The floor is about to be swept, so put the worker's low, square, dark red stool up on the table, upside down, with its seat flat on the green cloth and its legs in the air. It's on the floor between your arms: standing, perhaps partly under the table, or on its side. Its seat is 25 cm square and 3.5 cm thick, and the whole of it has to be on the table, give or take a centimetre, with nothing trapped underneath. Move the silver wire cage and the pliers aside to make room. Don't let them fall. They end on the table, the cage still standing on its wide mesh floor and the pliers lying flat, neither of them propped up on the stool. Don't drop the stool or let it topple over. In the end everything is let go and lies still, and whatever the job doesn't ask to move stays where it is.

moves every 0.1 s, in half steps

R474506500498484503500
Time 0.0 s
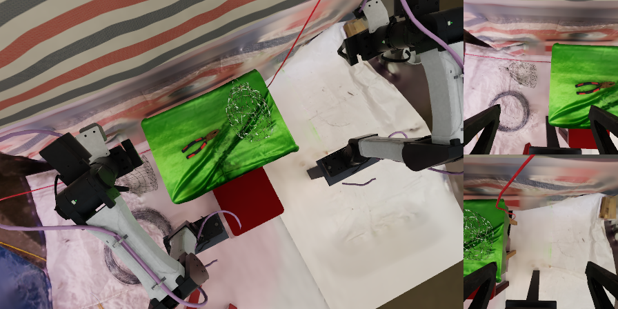C580 R584660354479588542590500544090 L423664280481589542590498544090

R448514500494470506500
R425522500492458509500
R407526498491448514500
R402524497492446516500
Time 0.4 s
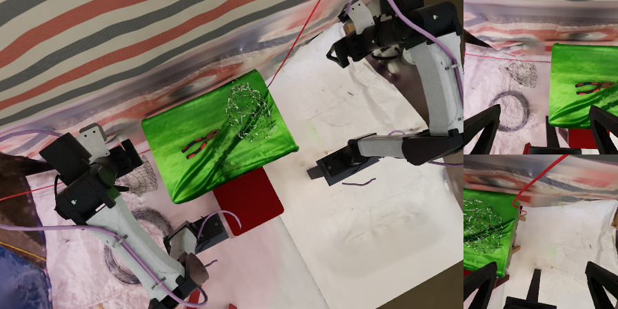C580 R575664355470590533581505558090 L423664280481589542590498544090

R402524495494446517500
R398526492494444517500
R398526490494444517500
R399524488493444519500
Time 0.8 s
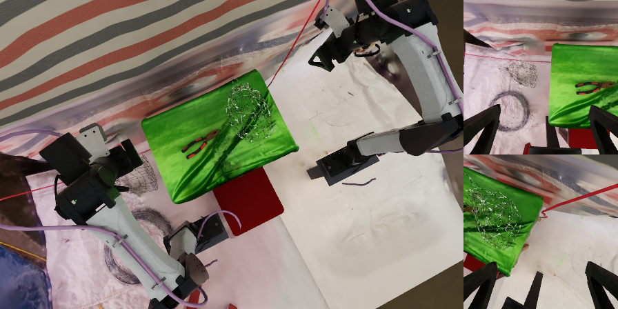C580 R561669354458589520563513577090 L423664280481589542590498544090

R400524486493444519500
R402518483494444520500
R403512481496444521500
R402504478497444524500
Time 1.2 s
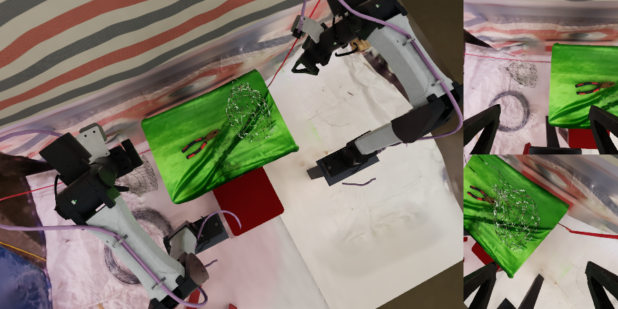C580 R548675353451587503541520589090 L423664280481589542590498544090

R402502478498444525500
R406504473496446526500
R414504472495450523500
R429500474496460521500
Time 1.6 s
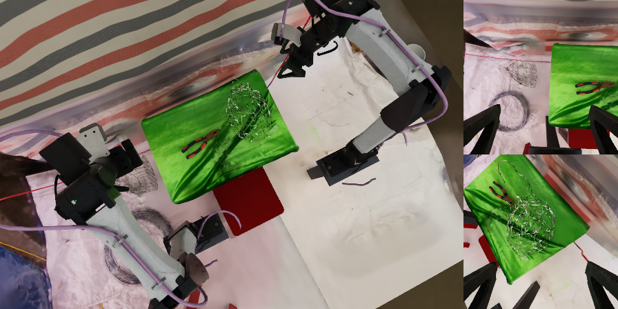C580 R536679351445583488517525595090 L423664280481589542590498544090

R441498474497466519500
R451498476495474518500
R456498479497478517500
R460500482496480514500
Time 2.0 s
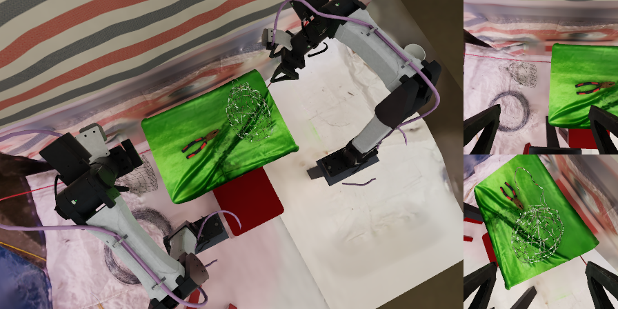C580 R530680349443580481505526596090 L423664280481589542590498544090

R464498482497482512500
R467498484495484511500
R469496485495486511500
R469496485495486511500
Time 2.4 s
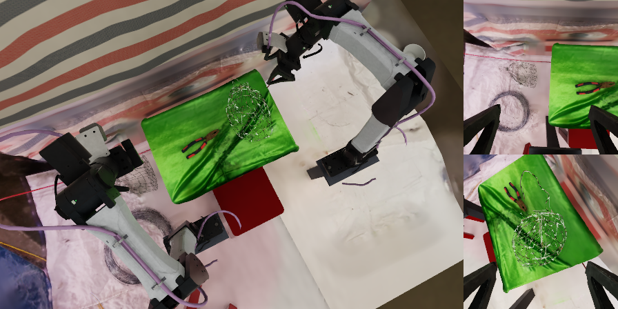C580 R527682348442579478500526596090 L423664280481589542590498544090

R470498484495486511500
R475494484496488510500
R480492487495492508500
R485490490495494508500
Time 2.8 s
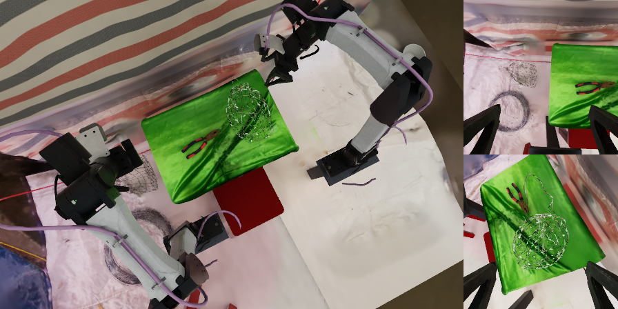C580 R525682347442578477497526596090 L423664280481589542590498544090

R486492491495494508500
R486492491496494507500
R488492490496494507500
R488492490494494506500
R488492490494494506500
R488492490494494506500
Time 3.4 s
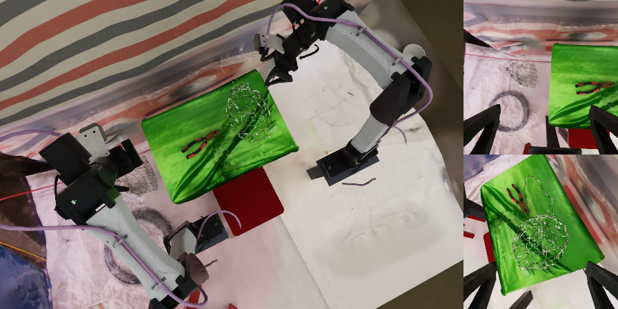C580 R525682347442578477496526596090 L423664280481589542590498544090

R489492488494494506500
R489494488494494506500
R490494489495496504500
R493496489495496504500
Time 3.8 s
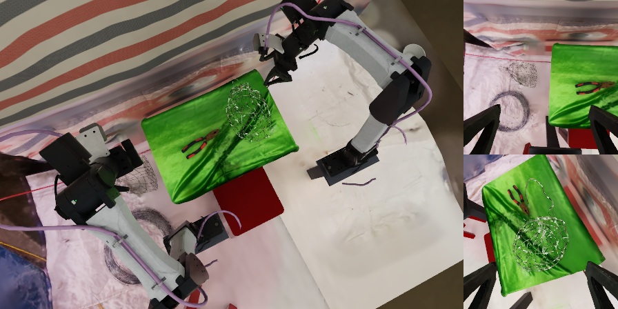C580 R525682347441577476495526596090 L423664280481589542590498544090

R493496489495496504500
R494496491495496504500
R494496491495496504500
R494496491495496504500
R494496491496496502500
R494496491496498502500
R495496492
R495496492496498502500
R494496491496498502500
R495496492
R495496492
R494496491496498502500
R484512485
R471528479496502502500
R461544475494504501500
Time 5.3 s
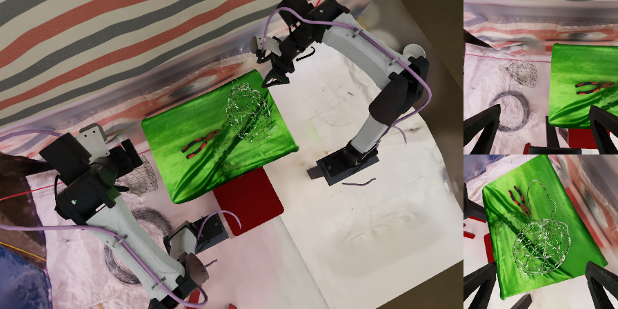C580 R522685345441577475494527596090 L423664280481589542590498544090

R458546476494506501500
R469524490500506504500
R470520495502506504500
R473522497501506503500
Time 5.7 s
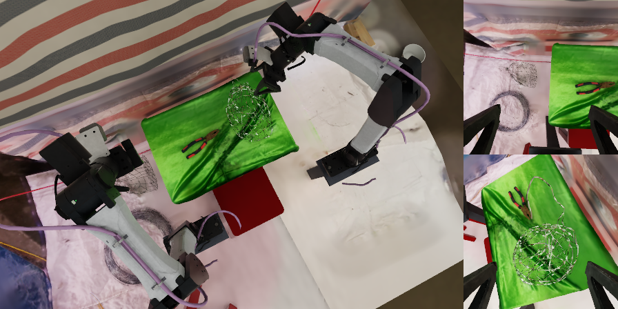C580 R517690343440576474494528596090 L423664280481589542590498544090

R474524493
R483520494
R483522497
R487522499
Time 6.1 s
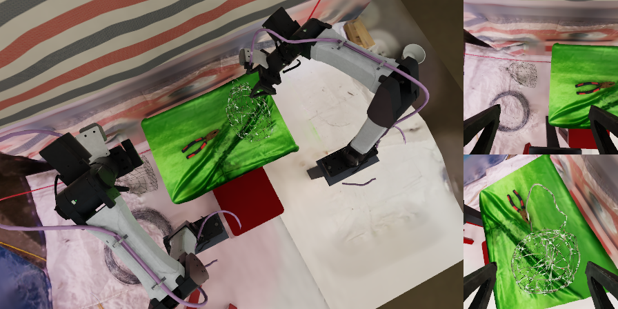C580 R514692342438575475494527596090 L423664280481589542590498544090

R486526496
R487528494
R488530493
R488530493
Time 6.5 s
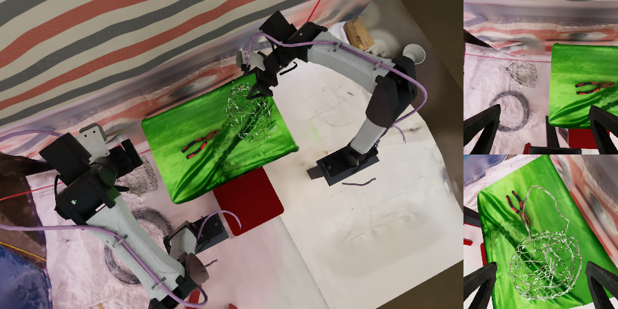C580 R512694341438575475494527596090 L423664280481589542590498544090

R490526494
R492522497
R497518498
R499516497
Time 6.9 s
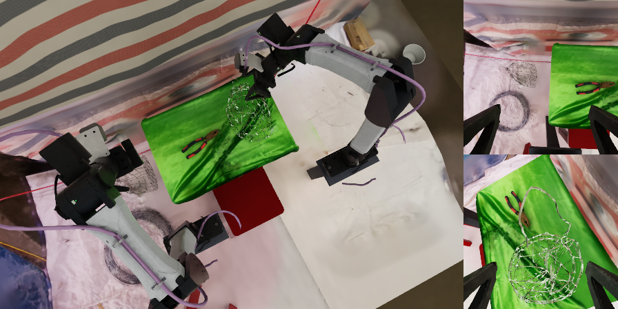C580 R511695341438575476495527596090 L423664280481589542590498544090

R501516498
R502516497
R502516497
R502516497
R502516497
R502514497
R501512498
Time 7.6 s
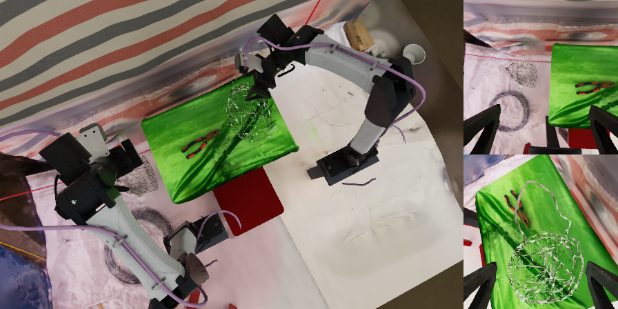C580 R511696341439575475495528596090 L423664280481589542590498544090

R499508497
R499506497
R499504497
R499504497
R499504497
R499504497
R499504497
R500504500
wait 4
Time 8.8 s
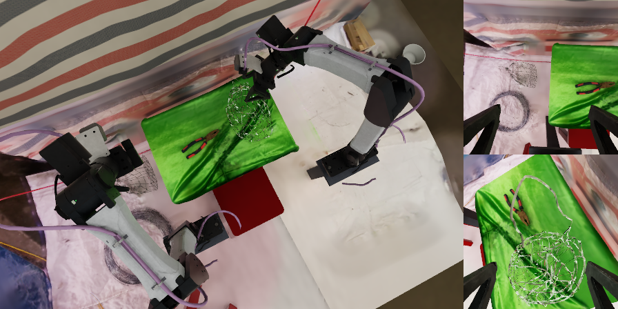C580 R511697340439576475496528596090 L423664280481589542590498544090

R500500500500500500460
R500500500500500500460
R500500500500500500460
R500500500500500500460
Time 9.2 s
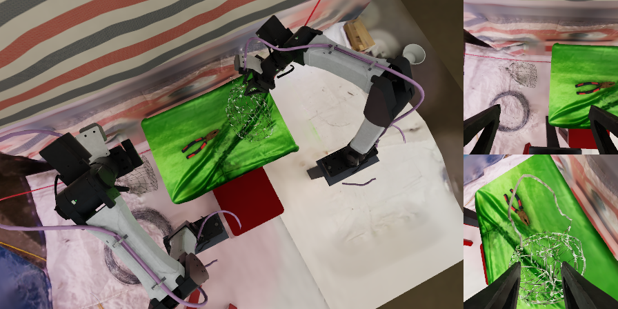C580 R511697340439575475496529596035 L423664280481589542590498544090

R500500500500500500460
R501500503503498499471
R502502504506498499472
R502502504506498499472
R502502504506498499490
R502502504506498499490
R501502506506498499490
R502502504506498499490
R502502504506498499490
R502502504506498499490
R502502504506498499490
R501502506506498499490
R502502504
R502502504
R502502504
R502502504
R502502504
R502502504
R501502503
R502502504
R502468504
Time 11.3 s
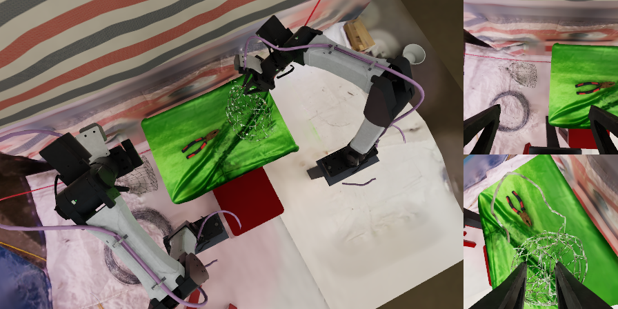C580 R511697340439575474496531595028 L423664280481589542590498544090

R502434504
R498426525504502500490
R494434539501504503474
R497456538494508501476
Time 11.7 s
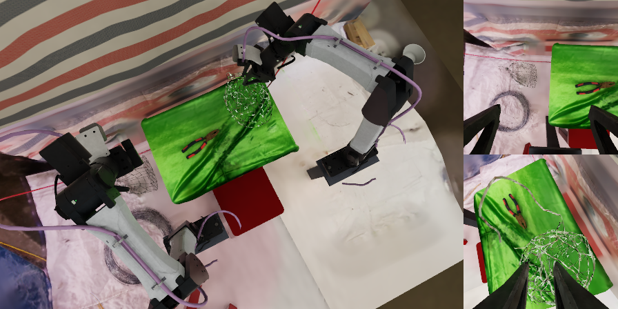C580 R510688345440577479495522597024 L423664280481589542590498544090

R502480530486508500476
R505484522485508502476
R499482516485508505490
R496476514487508506490
